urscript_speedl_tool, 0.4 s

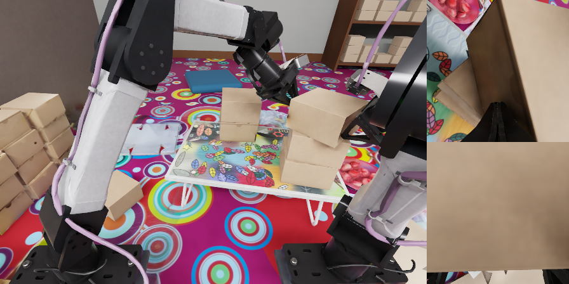R 319 230 402, -25 77 59, 73 -25 64, 72. L 215 223 497, 75 65 -13, 33 -54 -77, 0. Camera 623, 1 57 82, 100 -2 0

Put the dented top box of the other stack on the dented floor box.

speedl(in_tool([-0.020, 0.003, -0.026, -0.02, 0.00, -0.03]), a=5) # right
rq_move(48) # right
speedl(in_tool([0.017, -0.022, -0.022, 0.07, 0.04, 0.01]), a=5) # left
rq_move(255) # left
